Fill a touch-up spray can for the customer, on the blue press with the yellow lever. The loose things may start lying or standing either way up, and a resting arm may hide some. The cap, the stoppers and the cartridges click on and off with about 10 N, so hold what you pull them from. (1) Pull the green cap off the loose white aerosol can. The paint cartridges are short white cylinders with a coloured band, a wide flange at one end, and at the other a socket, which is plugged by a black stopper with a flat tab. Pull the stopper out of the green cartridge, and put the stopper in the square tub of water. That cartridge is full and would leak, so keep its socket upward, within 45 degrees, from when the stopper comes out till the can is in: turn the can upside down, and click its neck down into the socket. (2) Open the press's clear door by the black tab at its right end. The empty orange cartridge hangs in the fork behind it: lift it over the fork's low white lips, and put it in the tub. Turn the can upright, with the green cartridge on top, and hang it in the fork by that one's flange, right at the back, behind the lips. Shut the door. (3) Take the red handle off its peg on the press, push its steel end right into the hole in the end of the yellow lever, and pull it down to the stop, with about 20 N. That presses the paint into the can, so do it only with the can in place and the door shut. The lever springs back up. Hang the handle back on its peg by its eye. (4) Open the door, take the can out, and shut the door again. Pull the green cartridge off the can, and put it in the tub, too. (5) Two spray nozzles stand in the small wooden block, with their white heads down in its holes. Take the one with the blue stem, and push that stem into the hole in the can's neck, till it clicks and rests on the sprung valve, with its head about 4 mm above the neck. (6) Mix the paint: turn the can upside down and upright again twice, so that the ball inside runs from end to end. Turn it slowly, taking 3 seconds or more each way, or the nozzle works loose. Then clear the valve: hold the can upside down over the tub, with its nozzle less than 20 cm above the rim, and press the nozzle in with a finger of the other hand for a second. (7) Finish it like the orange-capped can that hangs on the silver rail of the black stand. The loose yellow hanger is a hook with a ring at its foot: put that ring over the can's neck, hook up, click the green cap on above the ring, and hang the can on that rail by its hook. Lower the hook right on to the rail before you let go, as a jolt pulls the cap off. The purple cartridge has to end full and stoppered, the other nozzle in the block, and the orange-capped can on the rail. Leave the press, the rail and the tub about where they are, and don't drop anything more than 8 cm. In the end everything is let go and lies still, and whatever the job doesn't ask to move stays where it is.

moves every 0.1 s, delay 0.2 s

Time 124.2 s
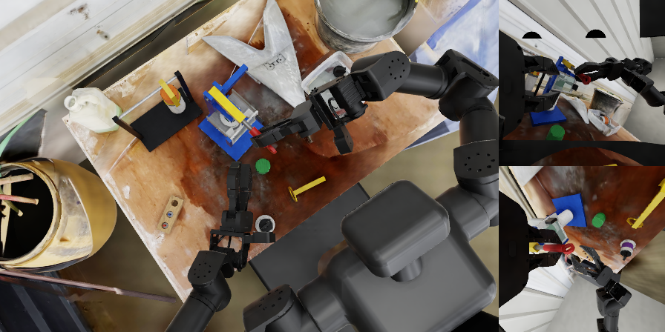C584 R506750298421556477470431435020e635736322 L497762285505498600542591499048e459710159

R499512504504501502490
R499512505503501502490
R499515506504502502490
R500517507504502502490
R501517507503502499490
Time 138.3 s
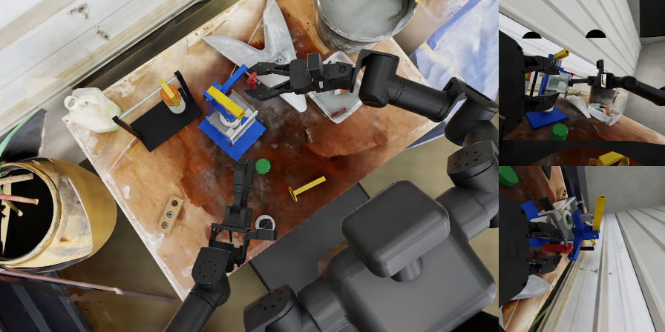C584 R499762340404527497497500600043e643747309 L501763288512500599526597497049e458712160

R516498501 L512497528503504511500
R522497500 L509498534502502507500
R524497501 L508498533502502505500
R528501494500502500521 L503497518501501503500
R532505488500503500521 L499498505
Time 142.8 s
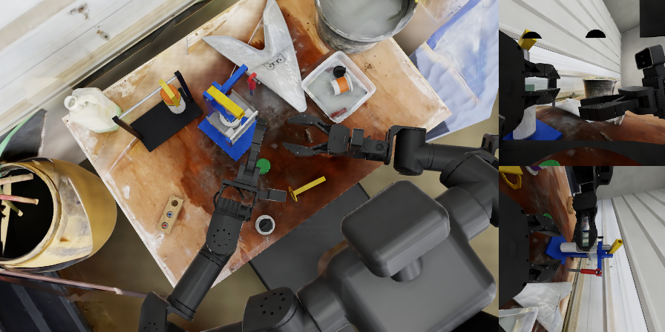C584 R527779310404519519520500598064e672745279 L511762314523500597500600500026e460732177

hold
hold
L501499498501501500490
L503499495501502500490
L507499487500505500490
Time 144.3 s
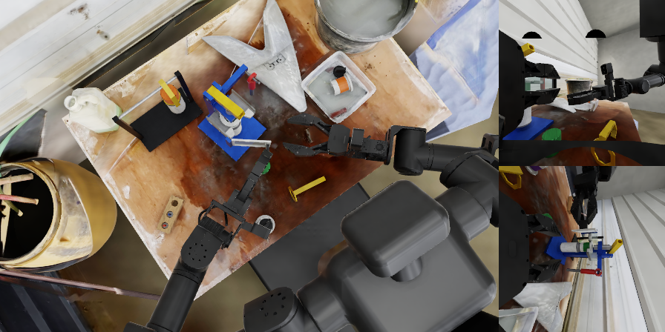C584 R527779310404519519520500598064e672745279 L515762292549500587500600500026e457717167

L481499480500509500493
L487499490500505500493
L486499493500504500493
L484499491501505500490
L483499492501504500490
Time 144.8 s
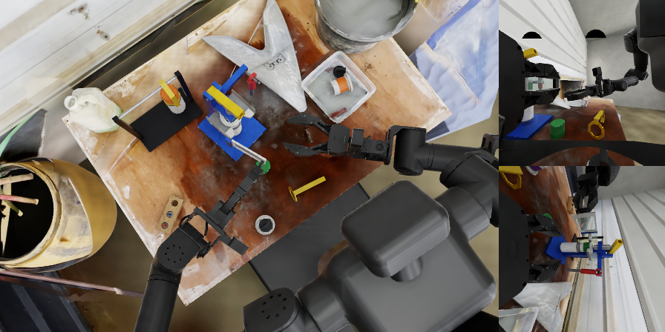C584 R527779310404519519520500598064e672745279 L510762281562500578500600499026e456712165

L489499497
L489499498500502500490
L488499498500503500490
L488499499
L489499500501501500504
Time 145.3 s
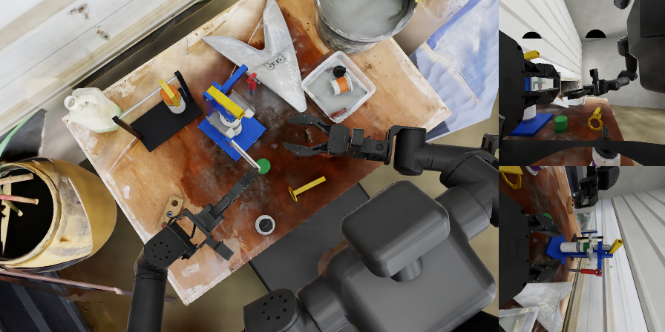C584 R527779310404519519520500598064e672745279 L505762277568500573500600500026e455712167

L489499500501501500490
L490499500500501500493
L489499500500501500494
L491499501500500500493
L494499502
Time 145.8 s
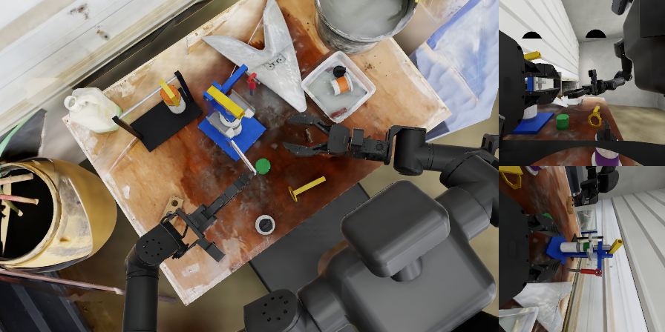C584 R527779309404519519520500598064e672745279 L501762275572500570500600500026e455713168

L496499502
L496499502501499500514
L496499502501499500512
L497499502500499500509
L498500501
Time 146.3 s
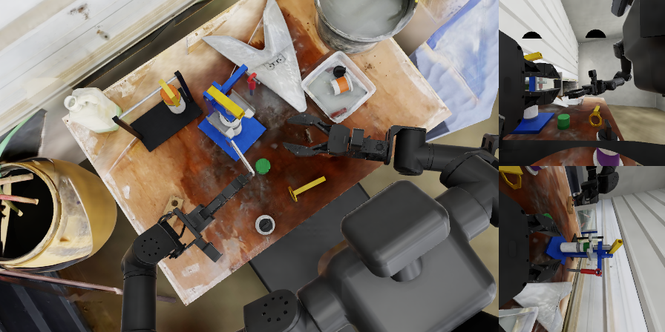C584 R527779309404519519520500598064e671745279 L500761275572500569500600500031e455714169

hold
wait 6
R486502502500502500500
R471505504
R465501504500502502500
R465501506501502502500
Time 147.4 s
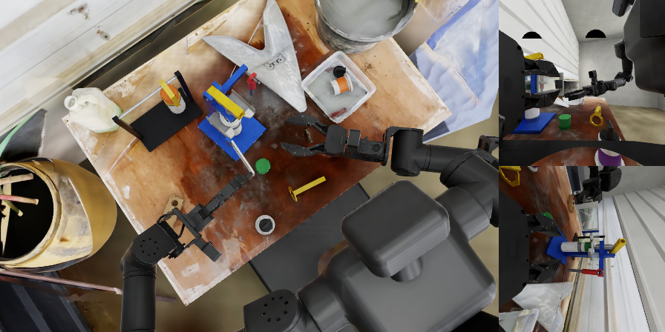C584 R524781310404520521521500598064e669748278 L499761275572500570500600500036e455714169

R465503506500502502500
R467502506
R479500504
R483499504
R483501505
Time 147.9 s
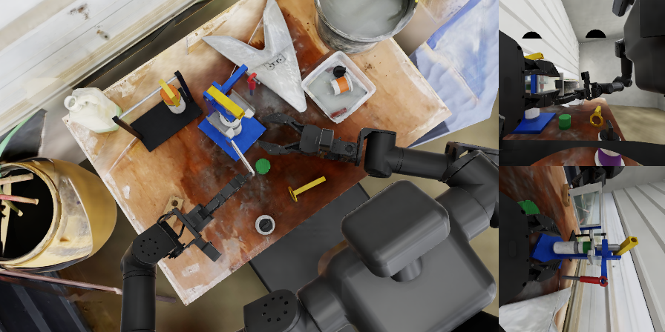C584 R508783312405518524524501597064e654759277 L499761275572500570500600500036e455714169

R483500504
R486499503
R489499502501501500500
R490499502
R491499502
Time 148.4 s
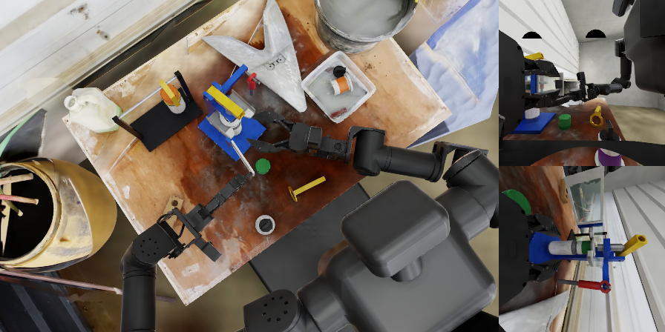C584 R501784314405518524525500597064e647762277 L499761275572500570500600500036e455714169

R492499503
R492499502
R492499501
R495499501
R498498501
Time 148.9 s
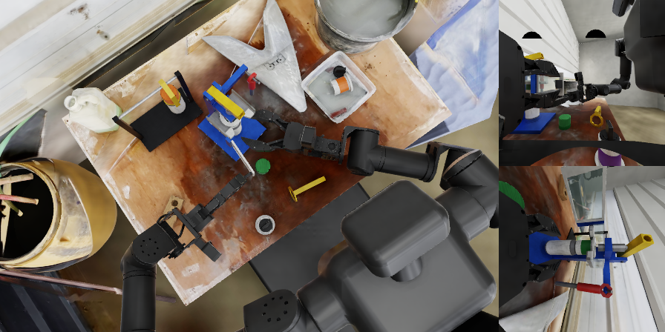C584 R498785315405518525525500597064e643763278 L499761275572500570500600500036e455714169

R499498500
R499498500
R499498500
R499498500
R499498500
R499498500
R499498500
R499498500
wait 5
R489503503
R481505505
R484504505499500501500
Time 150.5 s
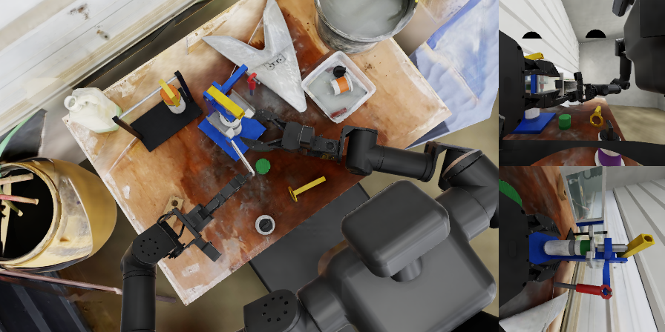C584 R496785315405518525525500597064e642764278 L499761275572500570500600500036e455714169

R487503504
R488504504
R488502503
R491502503
R492502502
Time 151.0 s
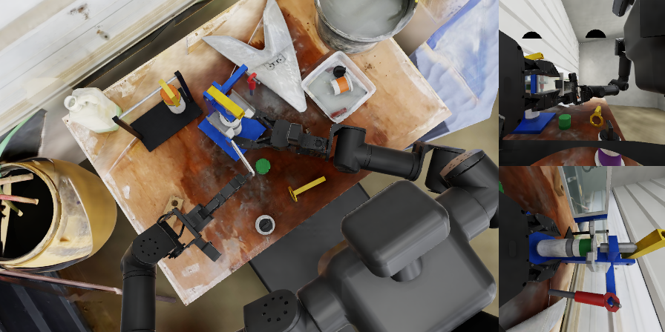C584 R488786317405517525525501597064e634765278 L499761275572500570500600500036e455714169

R494502502
R496501501
R498502501e499498508
R499502501500500499460e500498507
R501502502501499499460
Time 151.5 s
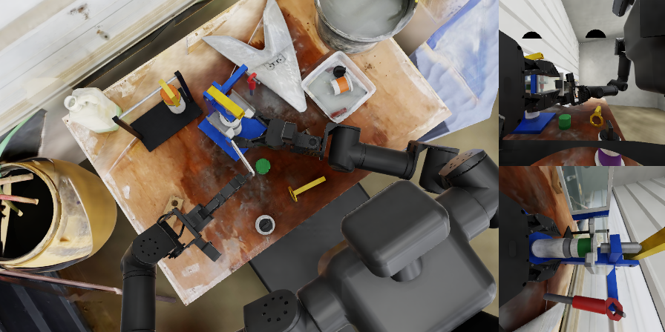C584 R485787317405517525525501597064e631766279 L499761275572500570500600500036e455714169

R501501501500500500460
R501501502500500500460
R501501502500500500460
R501501502500500500460
R501501502
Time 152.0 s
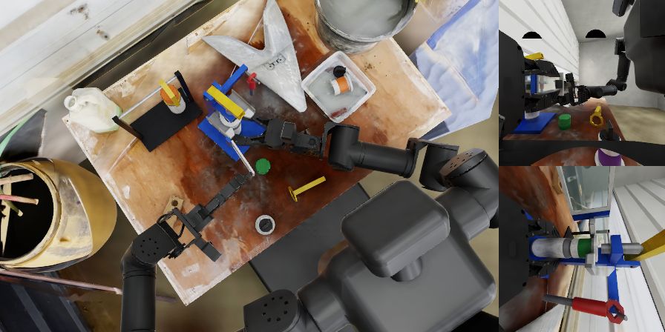C584 R484787317404517524524501597050e630765281 L499761275572500570500600500036e455714169

R501501502
R501500502
R501499501
R501497501
R501494502
R501495502
R500496502
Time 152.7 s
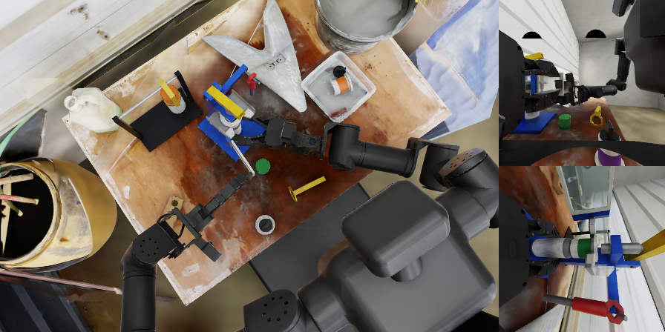C584 R485787317404518524524501597050e631765281 L499761275572500570500600500036e455714169

R500497501
R500497501
R500497501
R500498501
R500498501
R500498501
R500498501
R500498501
R500498501
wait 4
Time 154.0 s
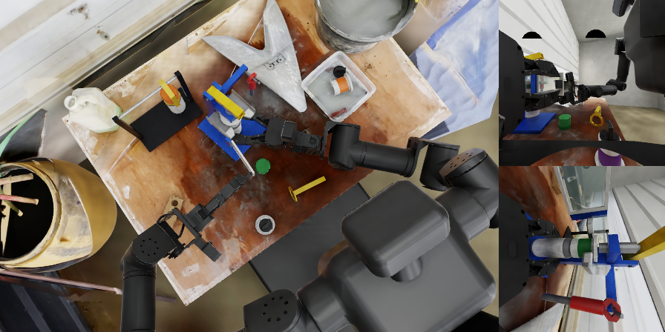C584 R485786318404517524524501597050e631765281 L499761275572500570500600500036e455714169

R500499500 L503500501
R500499499 L507500503500498500500
R501500498 L506500502
R502502497 L504501498
R503503496
R503503496
R504503495
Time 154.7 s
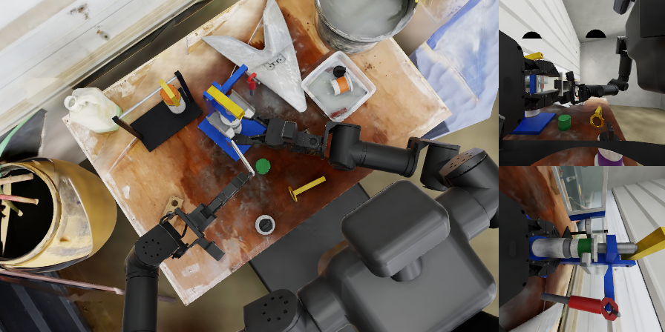C584 R485785317404517524524501597050e631765281 L500761276570500571500600500036e455713168

R505502494
R506502493
R506503492
R506503492
R507503492
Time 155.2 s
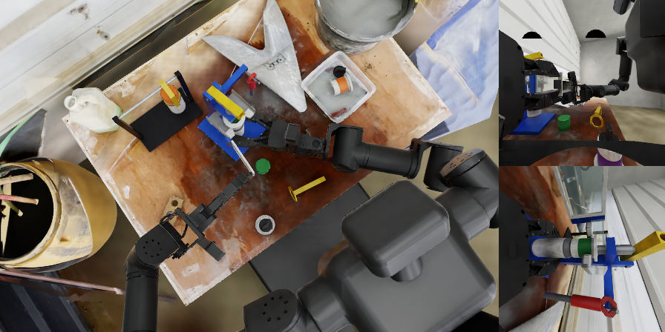C584 R487785316404517524525501597050e634765280 L500761276570500571500600500036e455713168

R507502492
R506502492
R506502492
R506502492
R507503492
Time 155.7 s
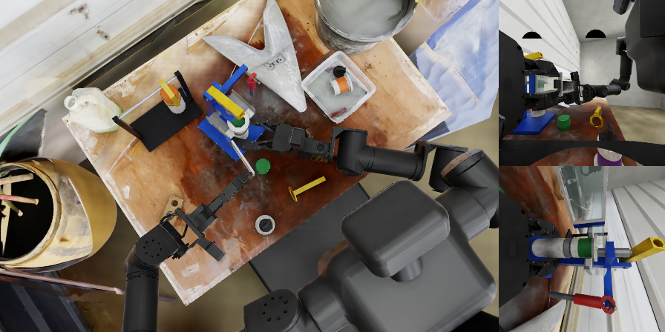C584 R490785313404517524525501597050e637765279 L500761276570500571500600500036e455713168

R507503491
R509502489 L500500500500500500482
R511501487 L500500500500500500482
R519499482 L500500500500500500487
R526499478501499499490 L501498500500500500493
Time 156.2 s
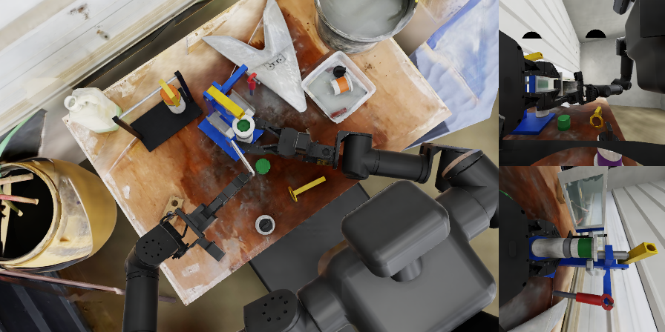C584 R493785310404517524525500597050e640764278 L500761276570500571500600500032e455713168

R532500485503496497490 L501499501500500500493
R535501495505494496490 L502499501500500500493
R533501504506494496490 L502499501
R531507495504495497490 L508499505500497500490
R531512488502496498490 L514499508500494500490
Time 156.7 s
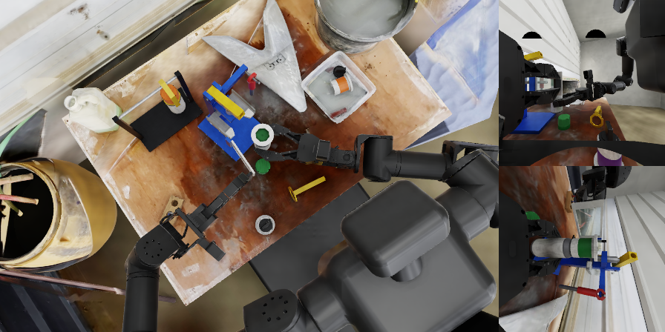C584 R507783305404518521520495598050e654758279 L501762276570500571500600500026e455713168

R532517483500496498490 L517499509501494500490
R534511493497499500490 L516499511501494500490
R536506502494502501490 L516499513500494499490
R535503505494503501490 L515499512500494499490
R524513504496502500490 L515499516500493500490
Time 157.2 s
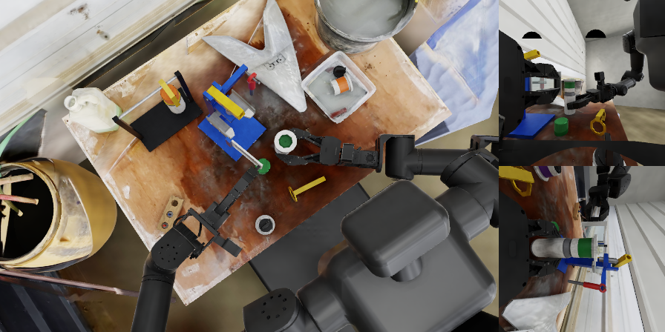C584 R524786302403518516515494599050e667748281 L507762280563500578500600500026e456712166

R513522503497501500490 L517499521500492500490
R506521502 L515499524500491500490
R502515499 L513499525500491499490
R500508497 L510499526500491499490
R500505498 L507499526500491500490
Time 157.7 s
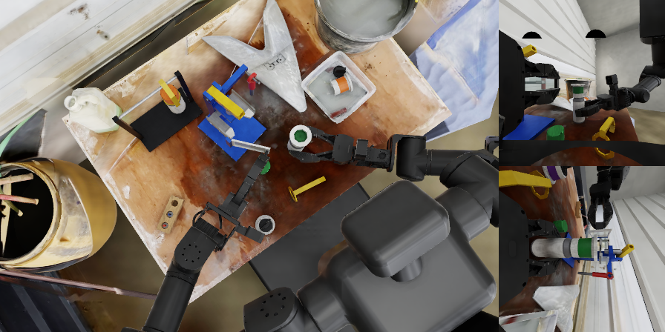C584 R533792304403518517518500598050e672745280 L514762291550500587500600500026e456716167

R500502498500500499526 L503499526500491500490
R500502498500500499526 L501499527501491500490
R500503498500499499523 L497499527501491500490
R501506498500500499511 L495499526500492499490
R501505499 L494499521500493500490
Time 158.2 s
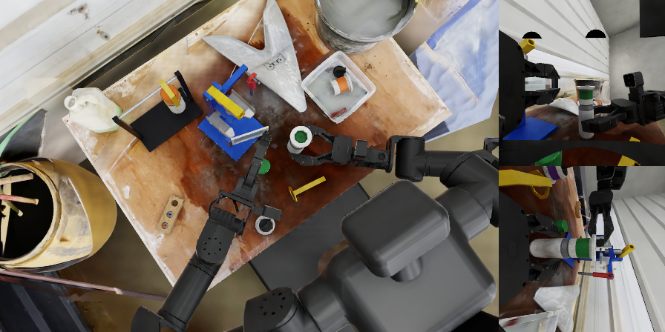C584 R532792304403517518518500598068e671746279 L514762305534500594500600500026e458726172

R501505498 L494499516500495500490e506515506
R501493497 L494499512500497500514e505511503
R501482497 L494499509500497500508
R502477498 L494499507500498500506
R502480498 L495500505
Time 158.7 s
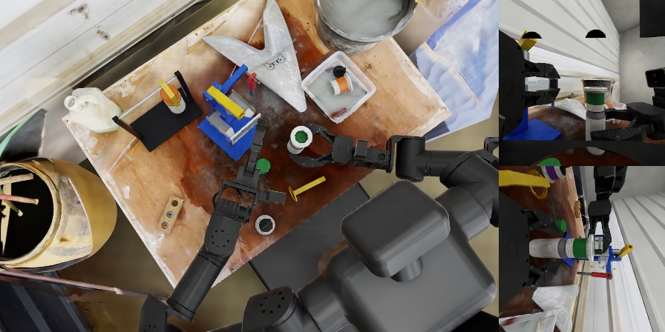C584 R532791304403517518518500598074e672745279 L512761313525500597500600500027e460733176

R502484498 L495500505
R502494498 L496500504
R502497498 L497500502
R502496499 L498501501
R501494499 L498501501
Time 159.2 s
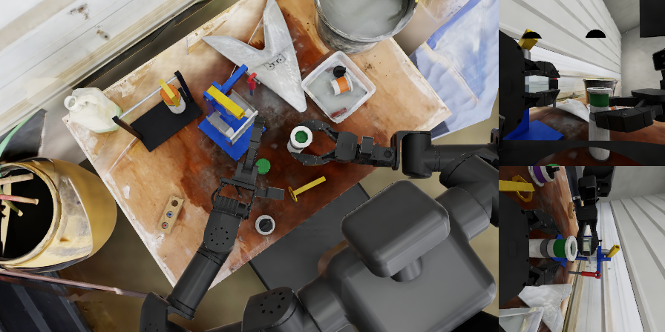C584 R532779304403516518518499598074e675740283 L510761316523500597500600500033e460734177

R502497499e503497498
R502498498e503497497
R502499498
R501499499
R502499499
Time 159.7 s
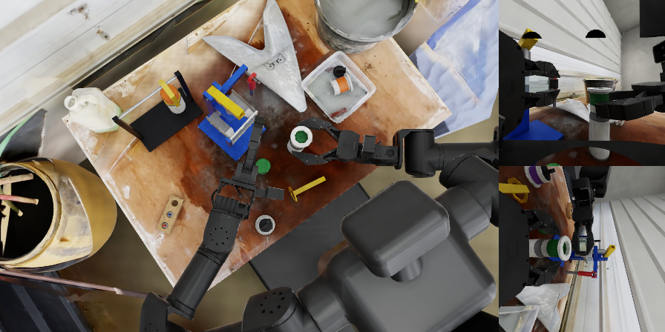C584 R532775304403517518518499598074e677738284 L510761316523500597500600500033e460734177

R502501499
R501504499
R501506499
R501505499
R501505499
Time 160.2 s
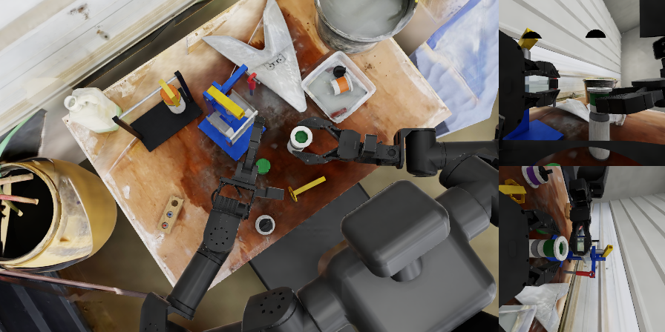C584 R532772304403517518518500598074e677736285 L510761316523500597500600500033e460734177

R501505499
R501504499
R501503499
R501503499
R501502499
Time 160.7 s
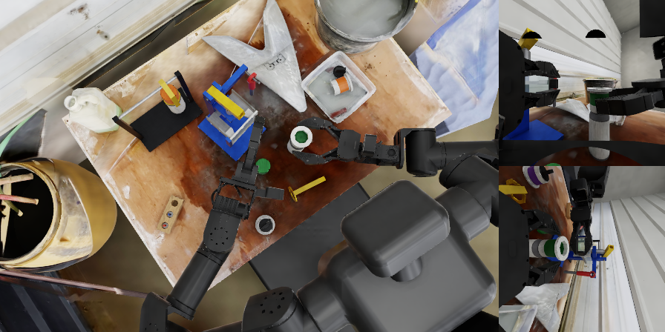C584 R532773304403518518518499598074e677736285 L510761316523500597500600500033e460734177

hold
hold
hold
L499500501500499500516
L499500501500499500516
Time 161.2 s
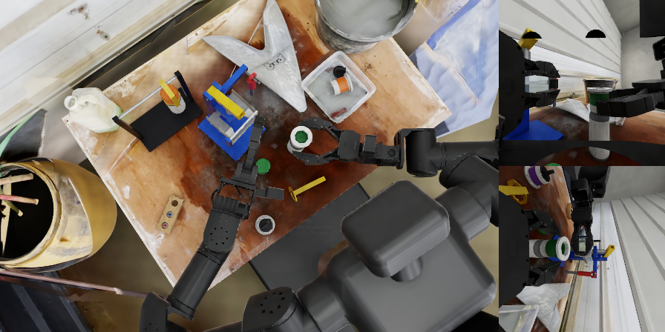C584 R533774304403518518518500598074e677736285 L510761316523500597500600500033e460734177

L499499500501500500512
L499498500501500501505
hold
hold
hold
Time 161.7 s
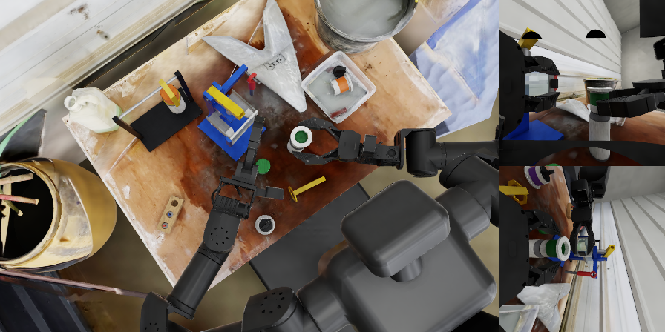C584 R533774304403518518518500598074e677736285 L510762316523500597500600500048e460733177

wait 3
L498500494
L497500488
L497503476498501497525
L499504466497502495525
L501505472497502496519
L506508479495504491507
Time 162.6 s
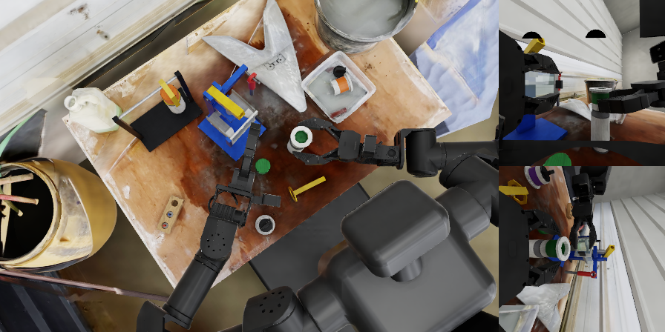C584 R533774304403518518518500598074e677736285 L507761309522500597501600500061e459729173

L509510480492506485500
L508513483490506484500
L508512487490506484500
L509512490490506484500
L508512492489505485500
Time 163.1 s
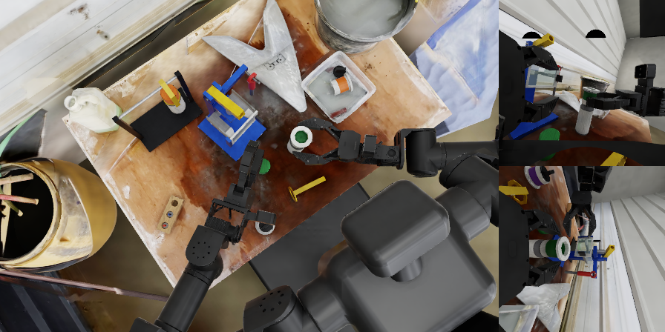C584 R533774304403518518518500598074e677736285 L509765299531506595522597487073e458722167

L509511494489505485500
L510510494489505485500
L510511494489504485500
L511511494489503485500
L512512495488503485500
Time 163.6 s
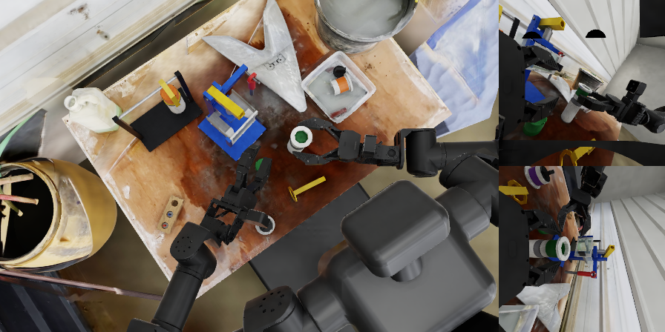C584 R533774304403518518518500598074e677736285 L513771296541515590546582465073e458723168

L512512495487504485500
L512511496487503485500
L511510496488503486500
L513511496487503486500
L512511498486502486500e505512502
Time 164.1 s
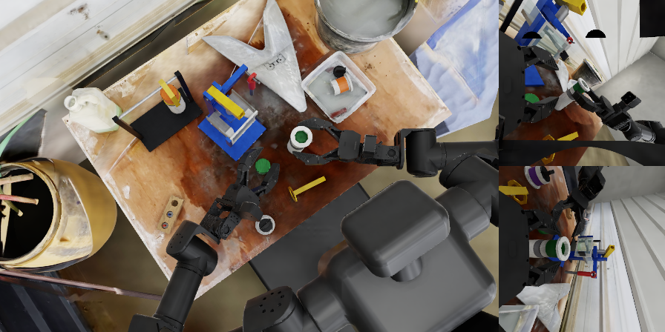C584 R533774304403518518518500598074e677736285 L517776294549522584561559448073e458726170

L513512498486502487500e505513502
L513512499487501487500
L515512501486501487500
L518513502485501487500
L517510505490501492500
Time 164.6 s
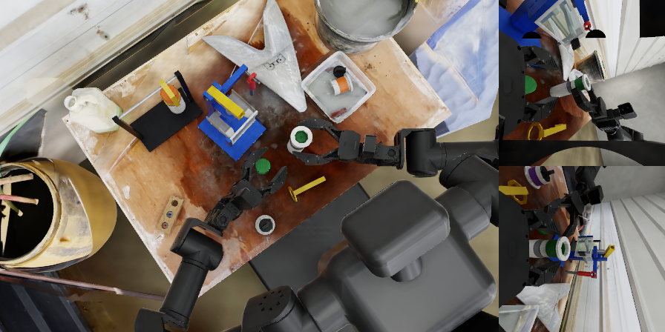C584 R533774304403518518518500598074e677736285 L524783293559530575571524434073e460731173

L514507506495501495500
L511505506497500496500
L509505505497500497500
L509504504497500497500
L508503503498500498500
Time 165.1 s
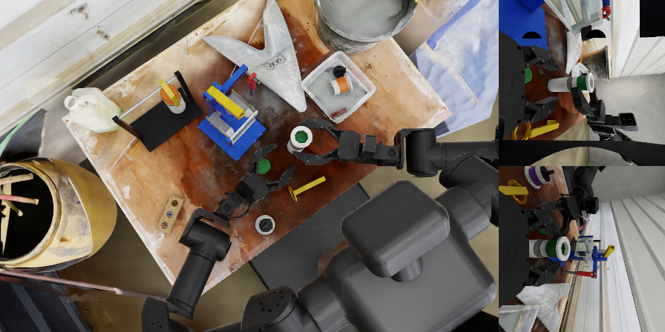C584 R533774304403518518518500598074e677736285 L530788296563533570572507431073e462736177

L507503502498500498500
L507502503498500498500
L507502503498500498500
L506501502
L504501500
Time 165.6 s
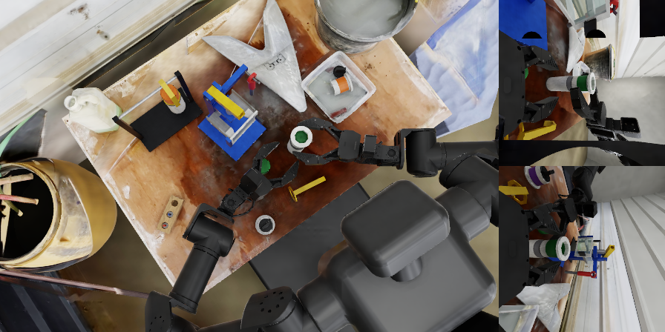C584 R533774304403518518518500598074e677736285 L533790298564535568572502431073e463739180

L502500500
L502500500
L502500499
L502499499
L503499499
L503499499
L502499499
L502499499
L503499499
L503499499
L502499499
L502499499
L503499499
L503499499
L502499499
L502499499
L503499499
L503499499
L502499499
L502499499
L503499499
L503499499
L502499499
L502499499
R500499501500499500460 L510501506500501498500
R501499501500499500460 L516503511500501497500
R501498502500500500460 L515503510
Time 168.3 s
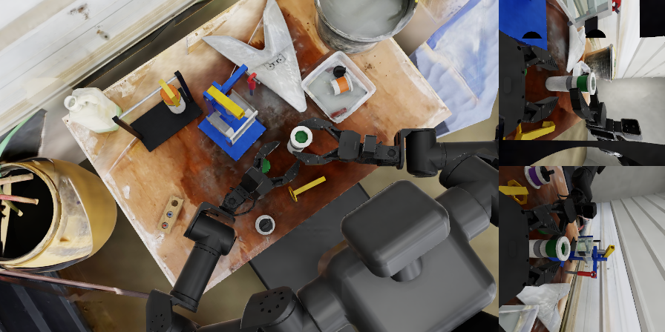C584 R533774304403518517518500598071e677736285 L534790299564535568573501431073e463740181

R501499501500500500460 L511504508
R500500501500500500460 L509504508
R500500501500500500460 L509503506
R500499501500500500460 L507503505
L507502504
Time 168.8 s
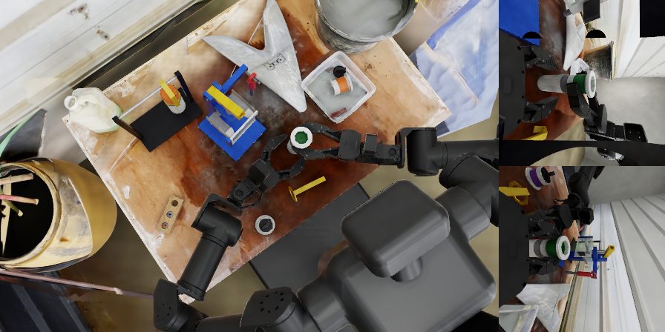C584 R533773304403518517517500599045e678736285 L539792304565534568572499431073e466744186

L507502504
L505501502
L505501502
L506502503
L505501502500501499460
